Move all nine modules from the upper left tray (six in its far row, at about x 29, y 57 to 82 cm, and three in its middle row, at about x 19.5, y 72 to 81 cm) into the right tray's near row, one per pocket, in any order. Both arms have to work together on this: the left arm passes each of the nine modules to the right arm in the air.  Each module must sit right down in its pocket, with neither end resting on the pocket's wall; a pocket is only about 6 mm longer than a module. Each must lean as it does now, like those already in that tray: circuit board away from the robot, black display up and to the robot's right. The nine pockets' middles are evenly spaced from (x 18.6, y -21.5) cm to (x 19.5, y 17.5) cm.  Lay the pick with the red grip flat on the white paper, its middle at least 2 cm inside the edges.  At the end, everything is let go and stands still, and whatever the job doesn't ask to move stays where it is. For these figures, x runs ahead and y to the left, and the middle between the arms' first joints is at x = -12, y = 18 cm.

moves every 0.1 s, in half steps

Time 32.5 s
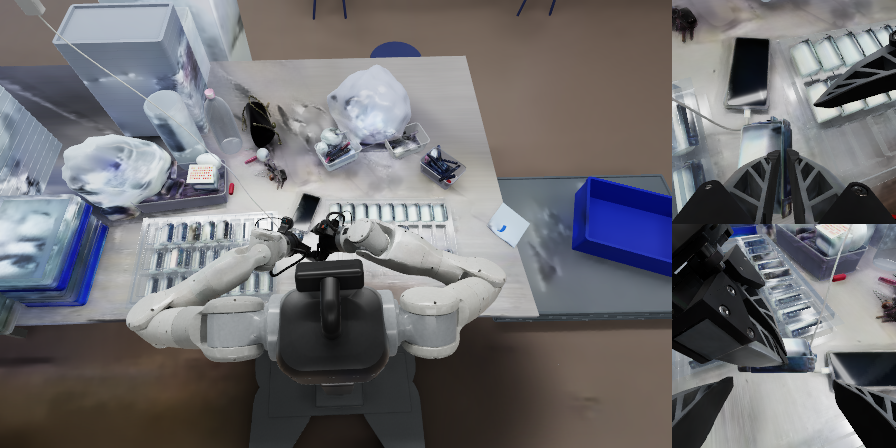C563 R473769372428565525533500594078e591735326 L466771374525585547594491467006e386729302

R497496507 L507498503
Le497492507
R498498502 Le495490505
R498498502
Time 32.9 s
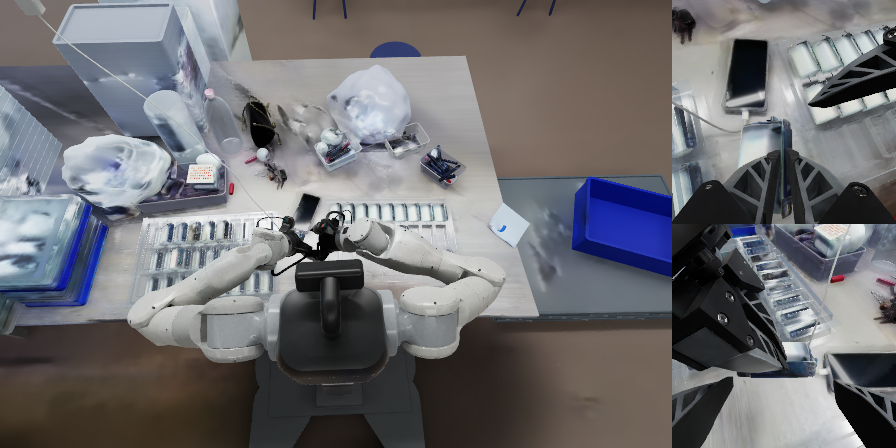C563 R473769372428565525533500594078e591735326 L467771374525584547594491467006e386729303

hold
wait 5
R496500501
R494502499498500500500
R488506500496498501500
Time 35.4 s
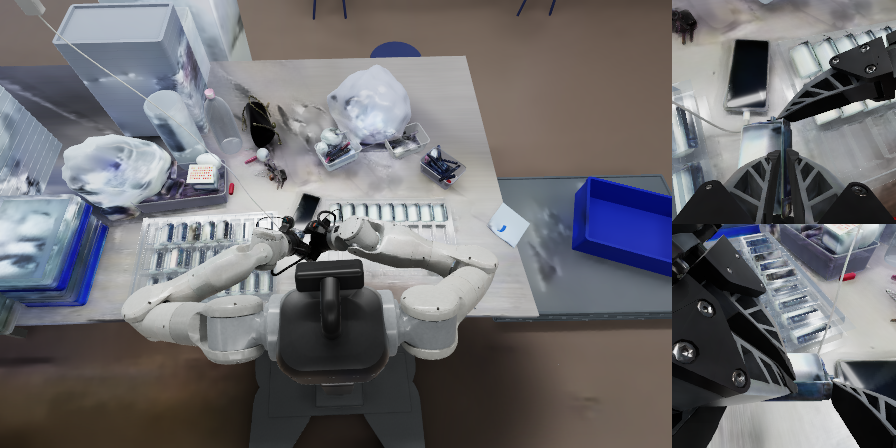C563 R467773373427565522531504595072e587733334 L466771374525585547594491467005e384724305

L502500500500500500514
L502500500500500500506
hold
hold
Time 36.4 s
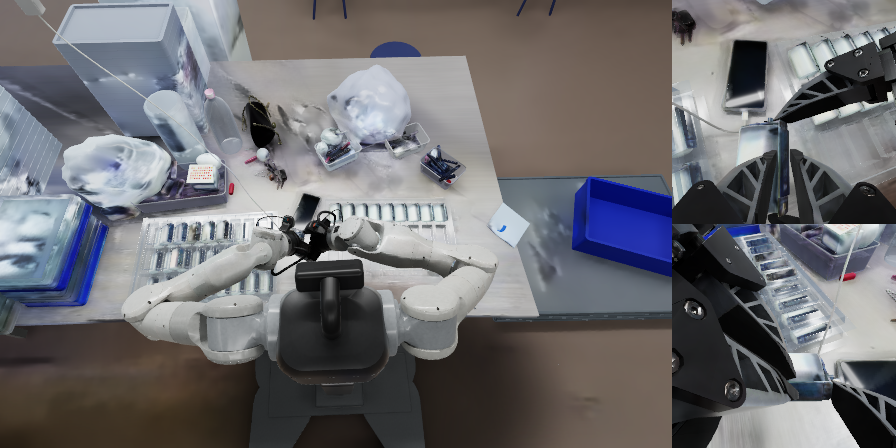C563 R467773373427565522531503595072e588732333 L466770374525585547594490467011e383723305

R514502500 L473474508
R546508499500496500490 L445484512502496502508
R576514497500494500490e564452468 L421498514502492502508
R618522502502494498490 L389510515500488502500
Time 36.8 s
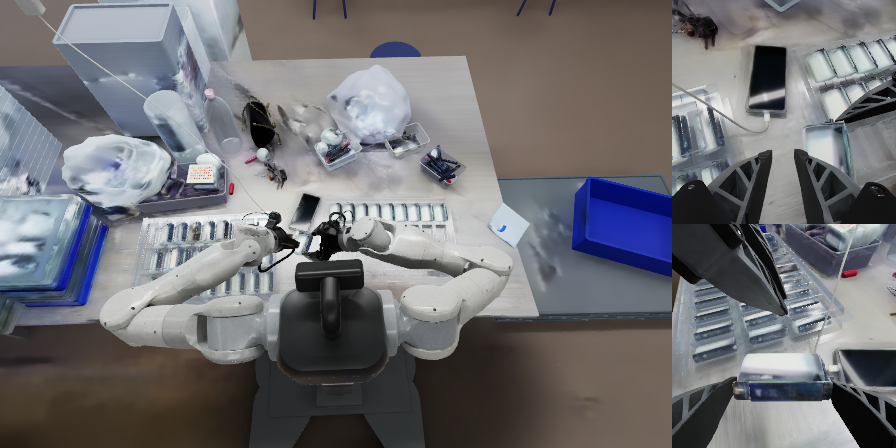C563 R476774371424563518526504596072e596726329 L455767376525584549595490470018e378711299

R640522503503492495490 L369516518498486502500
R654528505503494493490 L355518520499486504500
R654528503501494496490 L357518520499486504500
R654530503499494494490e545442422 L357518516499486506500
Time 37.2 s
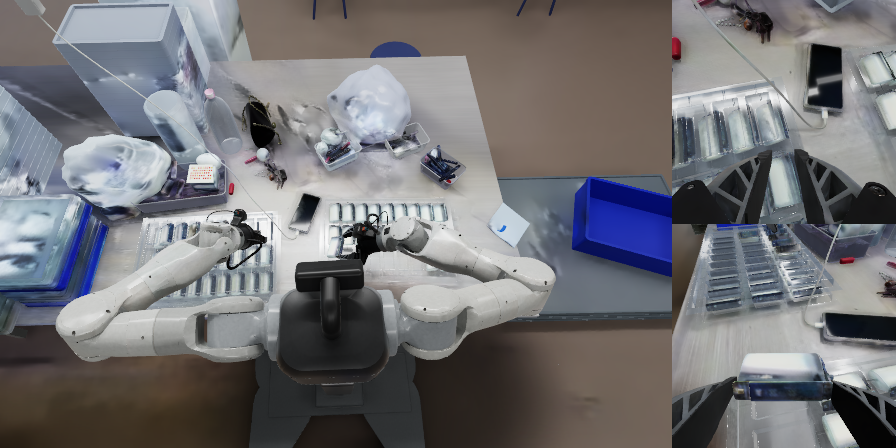C563 R504777371423563513518502598072e610711315 L428770381520584551597490478018e375687289

R654530501501494494490e534448432 L359518515499486504500
R651534493499492496490 L359518515498486502500
R653534493497492494490 L359518517498486502500
R649528498499494496490 L359516515499486504500
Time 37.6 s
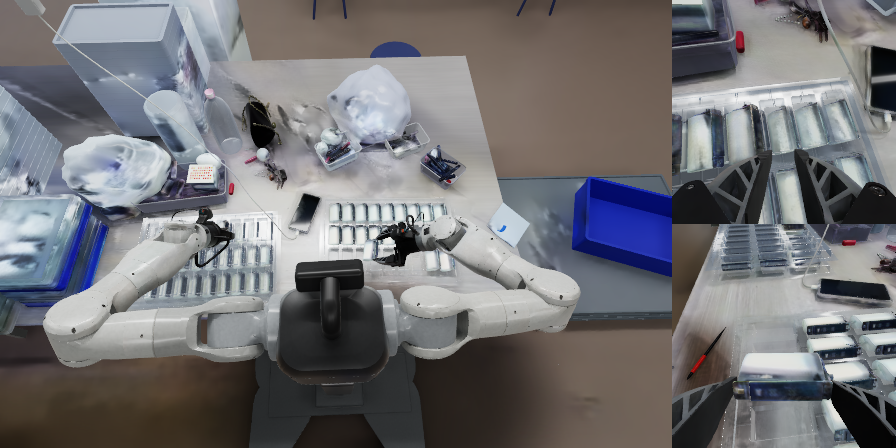C563 R533782370423563507510501599072e615703305 L401773384515584552599490487018e376678286

R647528498501494496490 L359516517498484502500e501490508
R647534496499492496490 L359516517498484502500e500502512
R643536497499492496490 L359516517499486504500
R621538498499494496490 L365522516500486502500
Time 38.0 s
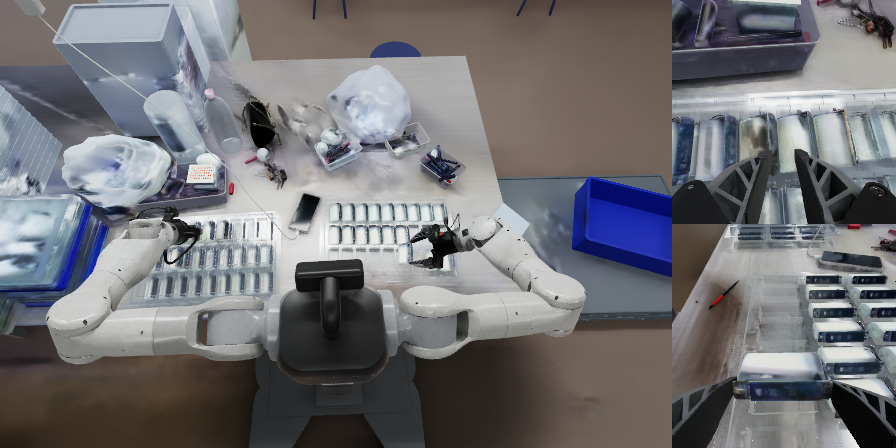C563 R562788369423564503503500600072e615700303 L373776388509584553600491497018e375681288

R597536498500494498490 L367524518500486500500
R554526498 L387528513500488500500
R524516498 L403526515502488500500
R506508497 L440518507500492500500
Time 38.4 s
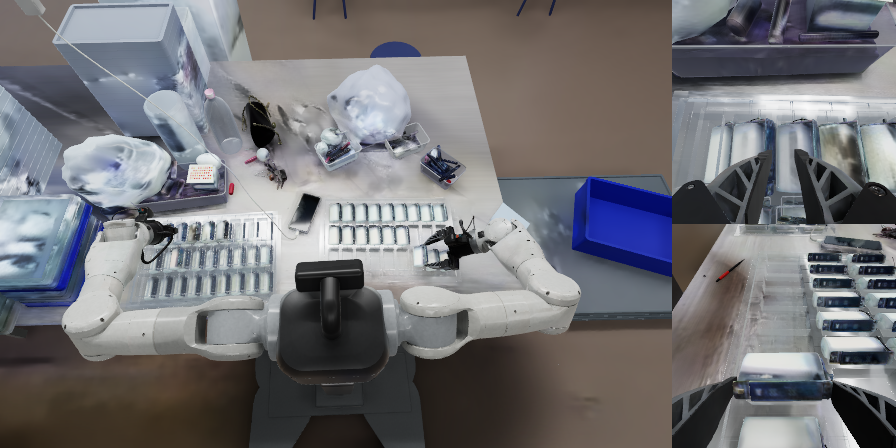C563 R572792369424565501501499600072e615703304 L352782391505585553600492504018e374693290

R502506498 L471506506
L488500504
L496500503
hold
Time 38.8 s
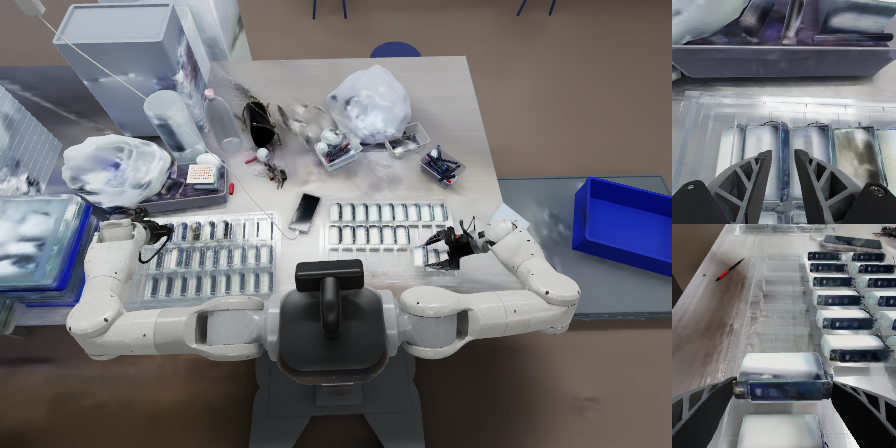C563 R572792369424564501501499600072e615703304 L350783391505584553600492505018e374696291

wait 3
L500502498
R500502500 L500506498
R500512500 L502518498
R500520498 L503528495
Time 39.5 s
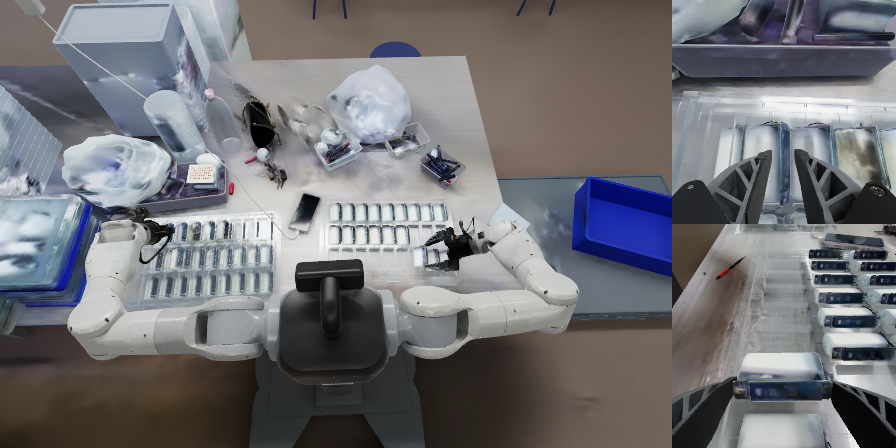C563 R572794369424564501501500600072e614704305 L350784391505584554600491505018e374697291

R500528498 L503530495
R500530500 L499526496
R498528500 L500520498
R496524501 L500516498
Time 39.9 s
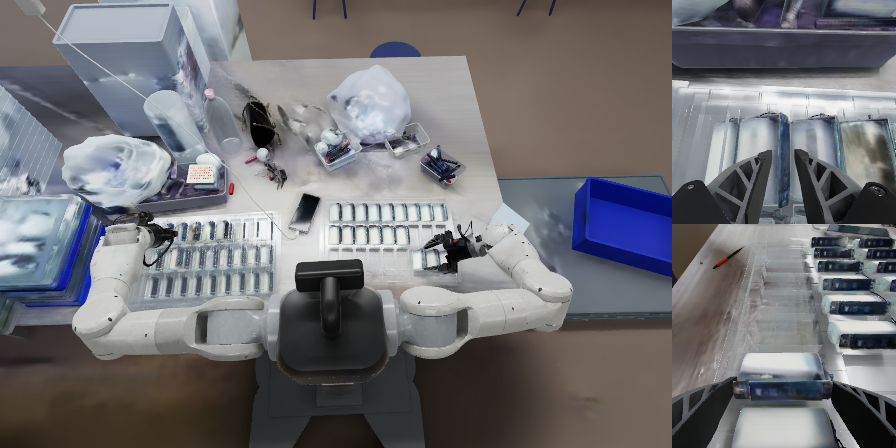C563 R573799368424564501501500600072e614707307 L350789391505584554600491505018e375699292

R496516501 L500510498
R496508501 L500508498
R498504502500500500514 L500506498498500500481
R498504502500500500508 L501506496498500500481
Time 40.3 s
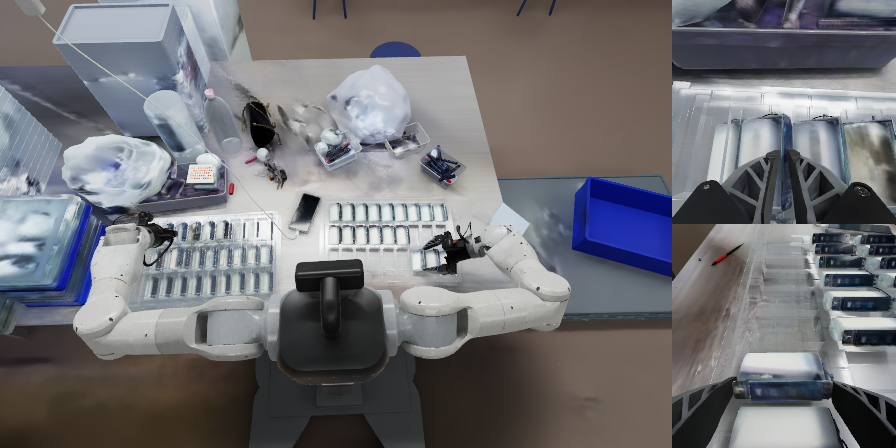C563 R572800368423564501501500600075e613708307 L350789391504584554600492505007e375700292

R498504500500500500506 L504508497500500498493
L503508495500500498494
L503508495498500500494
L503508495498500500494
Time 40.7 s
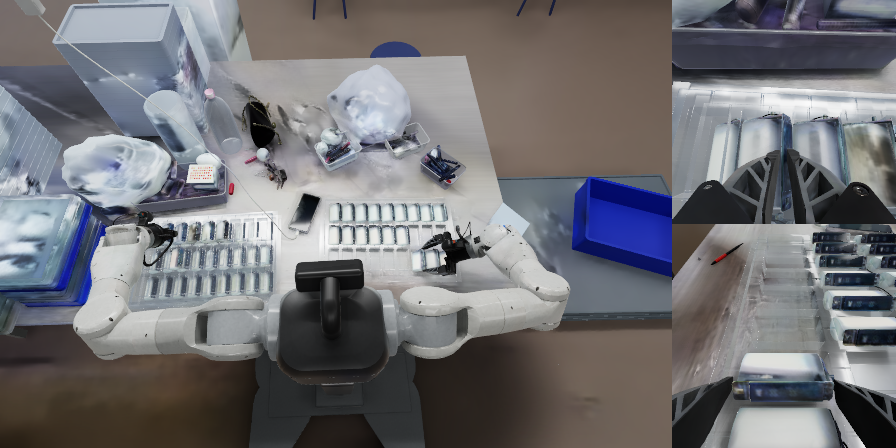C563 R572801368423564501501500600078e613708307 L350789392504584554600491505006e375700292

R502498502 L502504500
R502496502 L503502504
R508488501 L501498508
R514480502 L501494510
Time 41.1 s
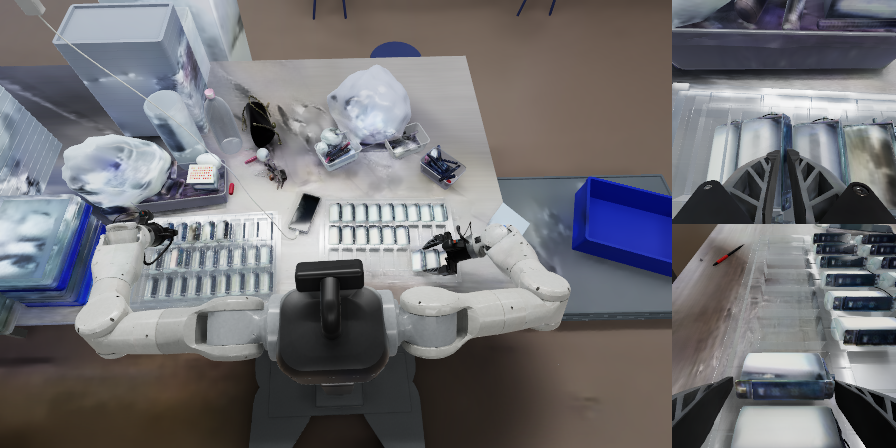C563 R573800368423564500501501600078e613708307 L350789392504585553600492505006e375701292

R515476504 L501490508
R513474504 L501488504
R509468503 L500486500
R505464503 L500482500
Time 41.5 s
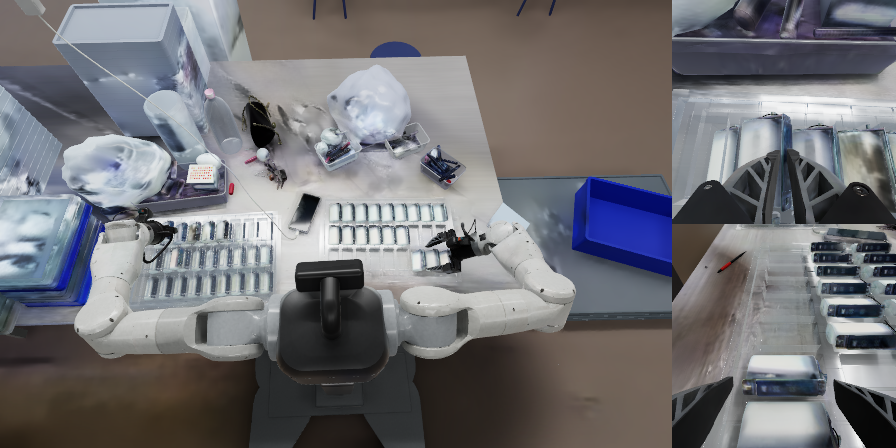C563 R575795368423564500501500600078e614705306 L350787393505584553599491505006e375701292

R498466502 L498486500
R492470503 L498488498
R464472503500504500500 L498478500
R440474505502508500500 L498470500
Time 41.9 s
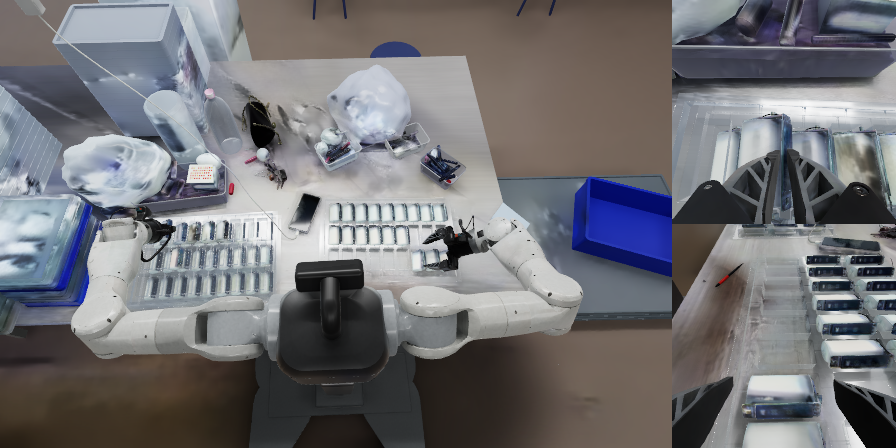C563 R569789369424564502503500600078e615701303 L350783393505584553599491505006e375698292

R415472501502508502500 L504458499
R401470499500508500500 L512450498
R393468498500508500500 L543464491500506502494
R391464502502508502500 L573482485498510500494
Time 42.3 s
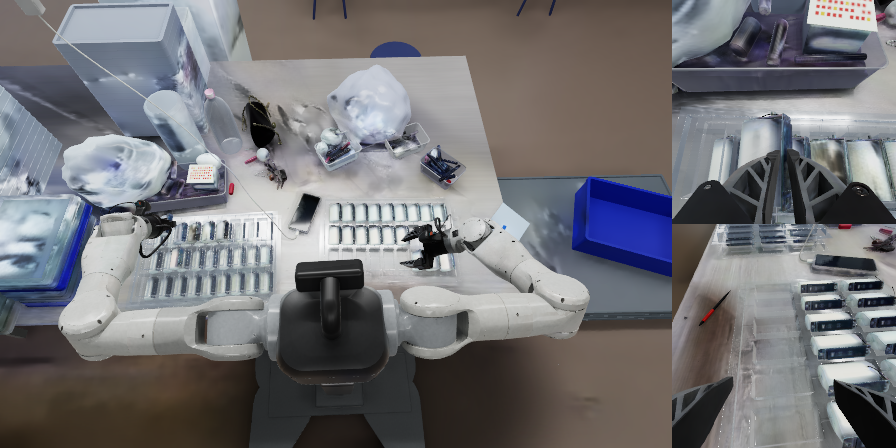C563 R549784369424565508511500599078e616698301 L356775393506584554600491503006e374689290

R391464500502508502500 L606496476496512501494
R387464501500508502500 L622496476498512500494
R385464501500508502500 L635500471498514500494
R383462502502506502500 L634498474498514500494e508456499
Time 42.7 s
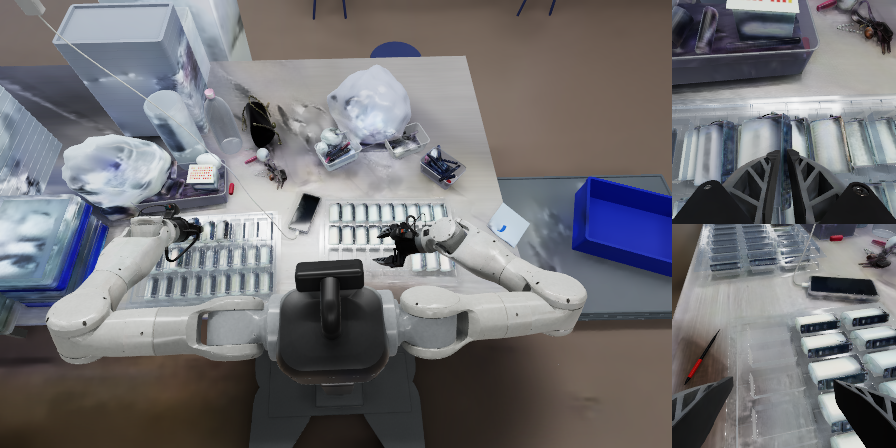C563 R527778370426565514519500598078e615701303 L381774388510584553600491495006e375679288

R381462500503506504500 L636496473500514498494e507470503
R379462500503508504500e483564533 L634498474500514500494
R379464500501506504500e473580538 L638498473498514500494
R376474484495506505500 L640494479500514498494
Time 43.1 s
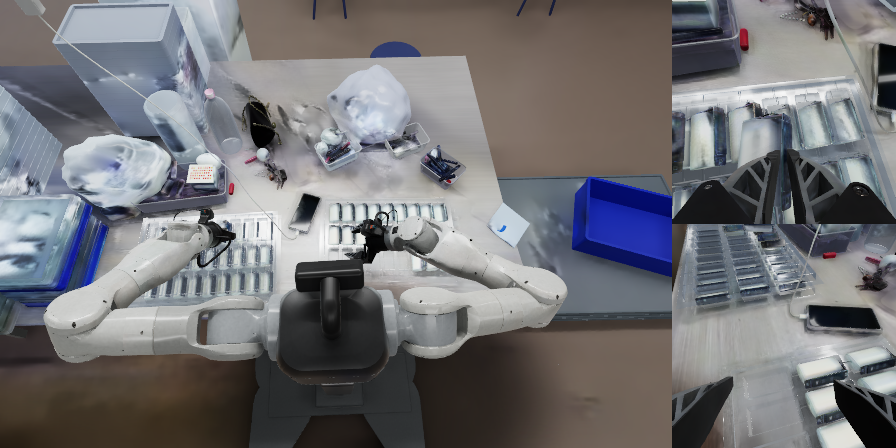C563 R505772371428566521527499596078e611712311 L408774383514585551599492487006e376679288

R375470489497506505500 L640492479500516498494
R374458497503506506500 L638494477500516498494
R389462499503504506500 L640494477501514496494
R400468497501502506500 L642494477501514496494
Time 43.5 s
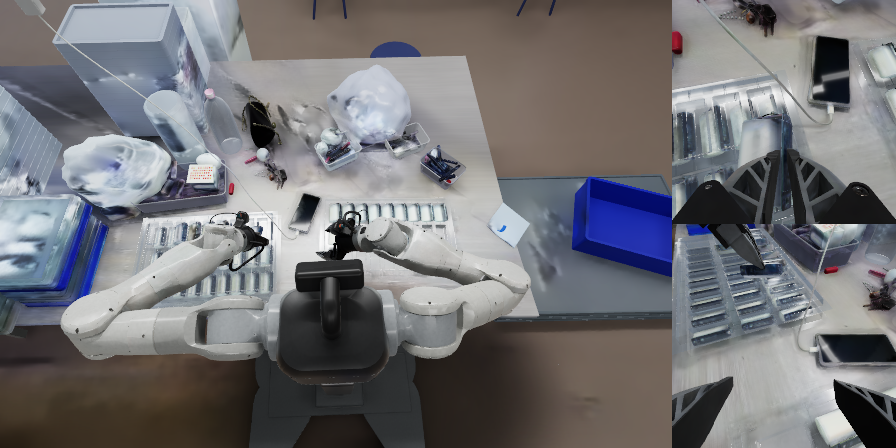C563 R484767371429566525533499594078e600727321 L435773379518585550597493477006e375695291

R429486501 L640494477499514496494
R448498502 L641490481501514496495e550674539
R469510507 L623490483501512496495e555638544
R475512506 L607492484501510494495
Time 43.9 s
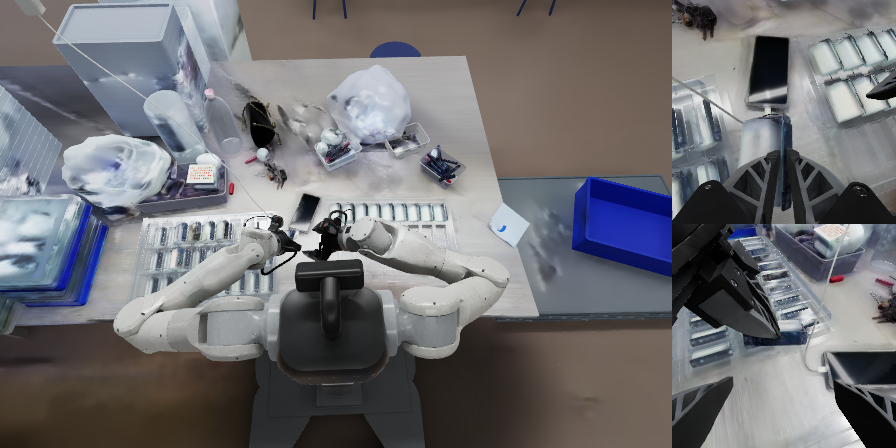C563 R475768372428565525533500595078e593734326 L460772375523585548595492469006e383724298

R484508504 L563494490500506498495
R490502503e500488514 L533496493
R496500503e504484514 L510498499e498494512
R503498508 L504500497e493488507
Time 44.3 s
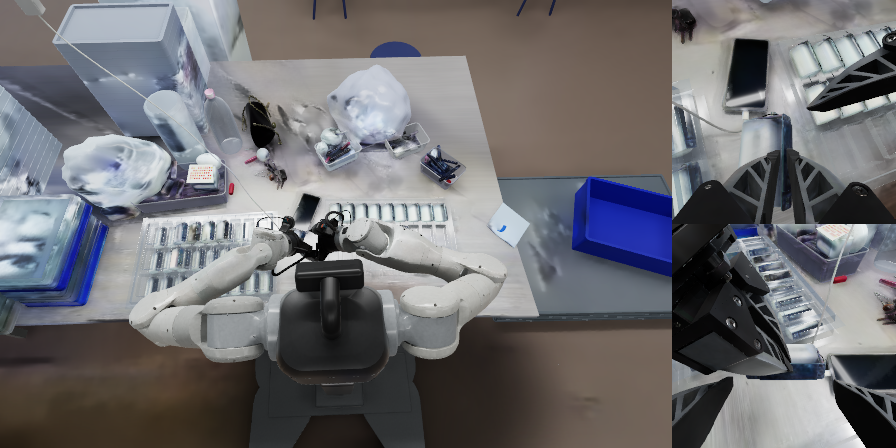C563 R473769372427564525532500595078e592733328 L466771374525585547594491468006e387730303

R503498506
hold
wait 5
R498502500
R496502501
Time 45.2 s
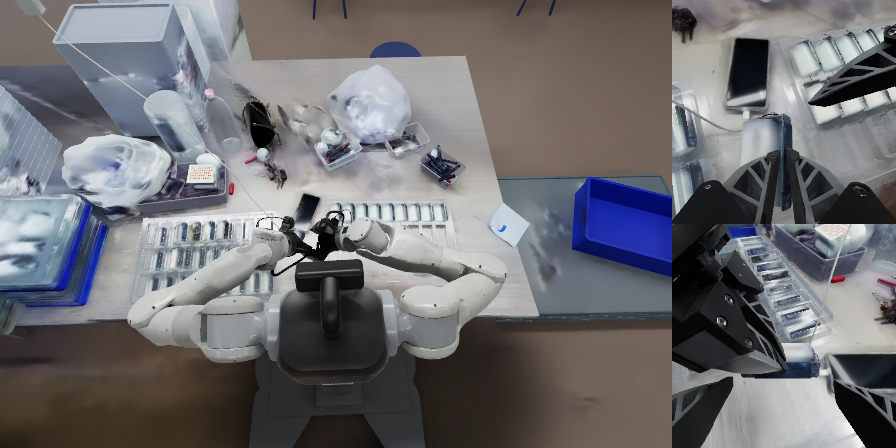C563 R473769373428564525533500595078e592733328 L466771374524585547594491468006e386729303

R486506504498500500500
R481508505496498503500 Le491484507
R482506503e491490522 Le491480509
R486504502e495486521
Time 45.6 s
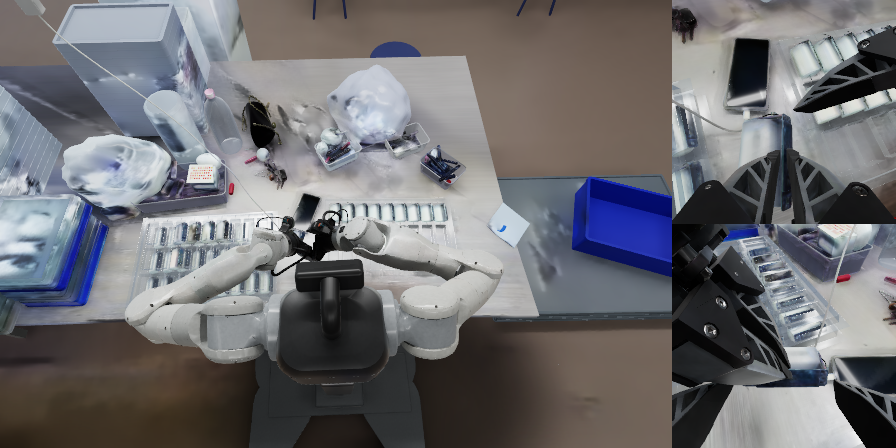C563 R470771373427564523532503595078e590733331 L466771374524585547594491468006e385727304

R493500507
R491502505
R488506502
R486508502
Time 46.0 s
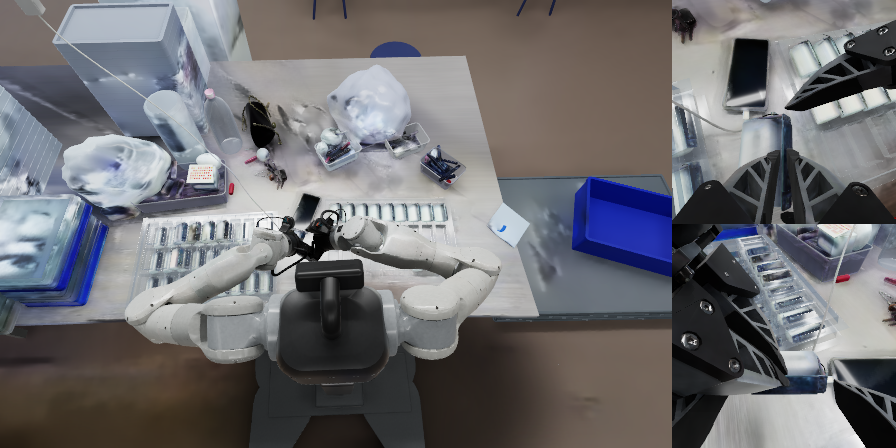C563 R469772374427564523532502595078e589732332 L466771374525585547594491468006e385727304

R488508504e492494515 Le493484507
R488506502e494490517 Le493482507
R495500505
R494498503
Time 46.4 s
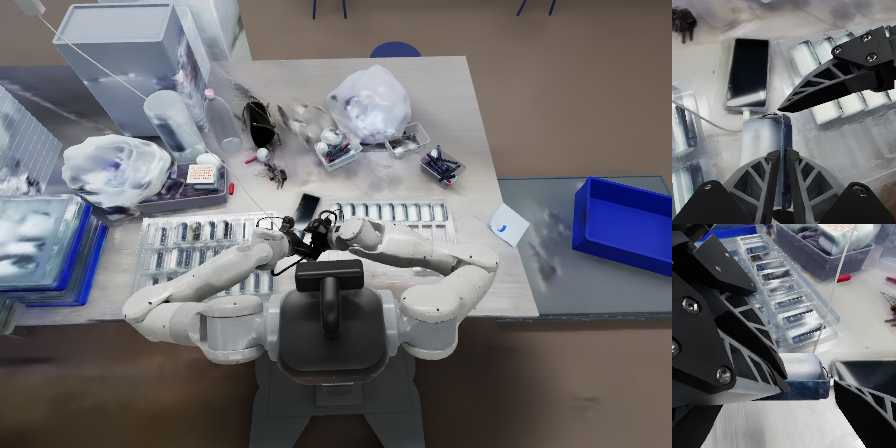C563 R467773375427564523532502595078e588731334 L466771374524585547594491468006e384725305

R496498501500500500460
R496498499500500500460
R498498500500500500460
R498498500500500500460
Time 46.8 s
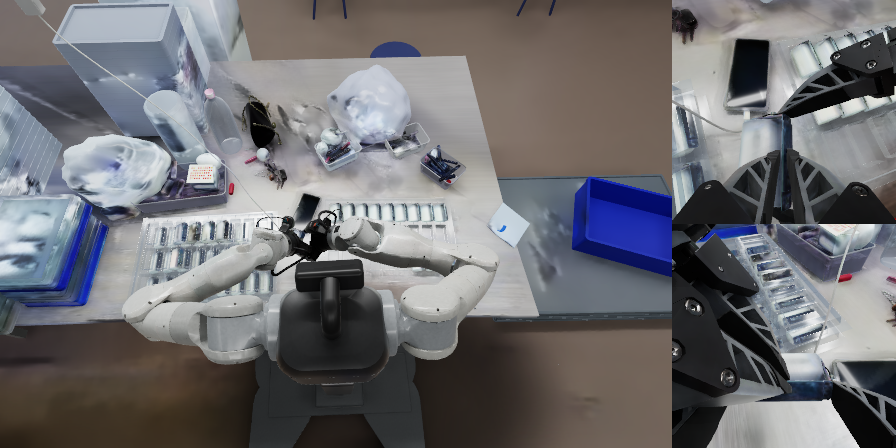C563 R467773374427564523532502595072e588731334 L466771374524585547594491468006e384725305

R498498500500500500460
R498498502 L502502500500502500514
L502502500500502500506
hold
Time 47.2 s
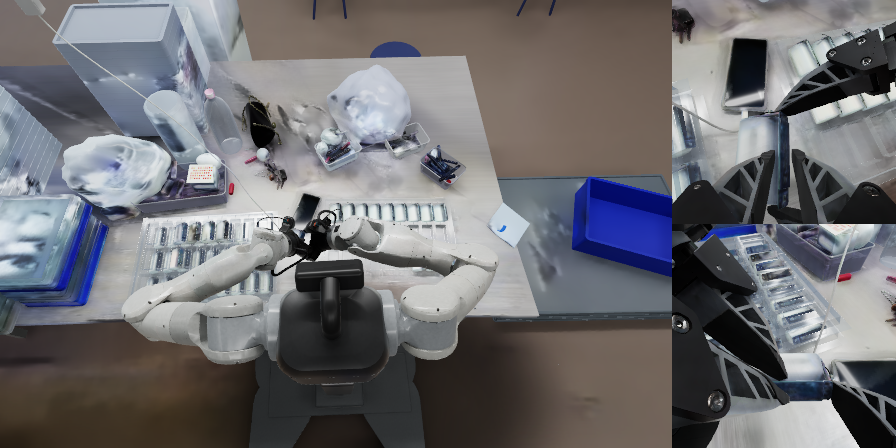C563 R467773375427564523532502595072e588731335 L467771374525585547594491467013e384724305

hold
hold
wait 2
L496494501
L494488503
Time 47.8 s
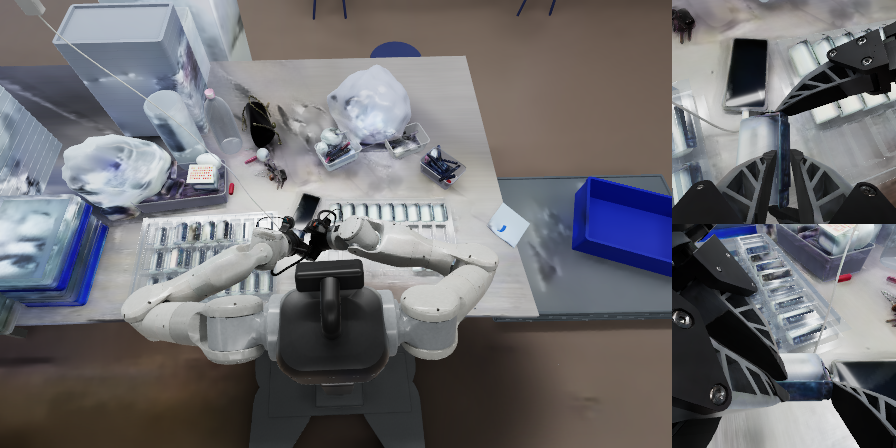C563 R467773375427564523532502595072e588731335 L466771374525585547594491467012e384723305

R506502499 L484478504
R514506496e514482502 L477470506502498500500
R546512497500496498490e540466486 L450482504502494500507
R575516501502494498490 L427498499502492500507
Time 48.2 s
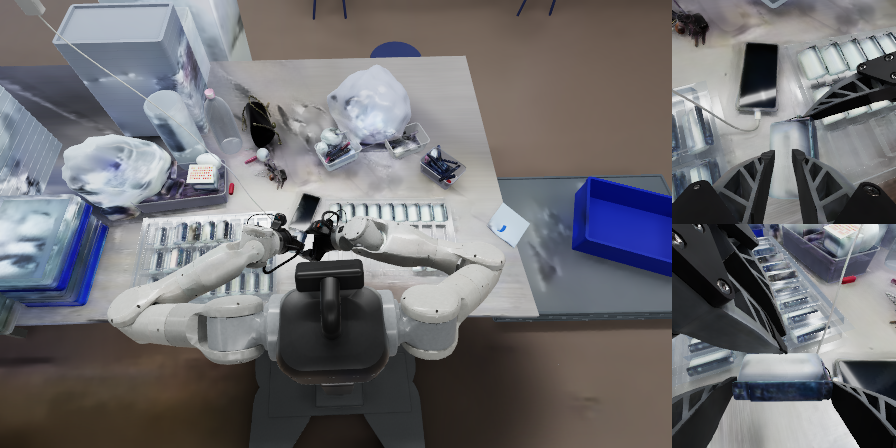C563 R471773373425563521529503596072e592727333 L459768374525584548595490469016e380714300

R610524504501494496490 L392510494500488502505
R627530497499492496490 L373514491500486502500
R640532503501494494490 L361518491501484506500
R642534501501494494490 L361520489499484506500
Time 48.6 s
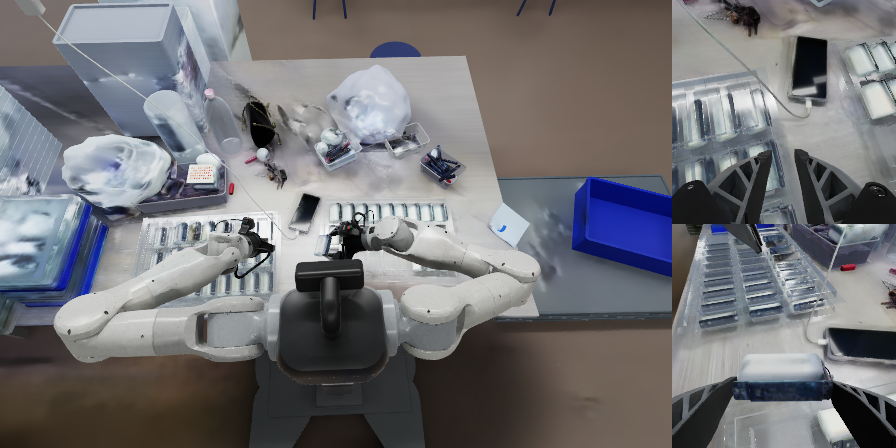C563 R493776372423562515520502598072e606716322 L435770373520584551597490478019e375684288

R642532501501494494490e547450426 L362520486497486505500
R641534499499494494490e538456432 L361518489498486502500
R638538491497494494490 L361518491500484502500
R638536491497494494490 L361516491501484504500
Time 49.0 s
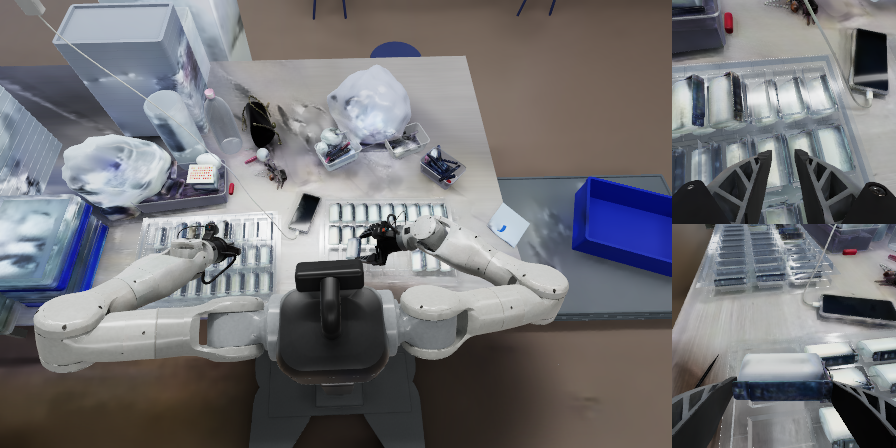C563 R518780371422562509512500599072e613707310 L407774371515584552599490488019e379667283

R637532496499494494490 L363516490498484502500e514464502
R637534494499494494490 L363516490498484502500e509476509
R634536492499494496490 L365522488498484502500
R632540492499494496490 L367528490500486502500
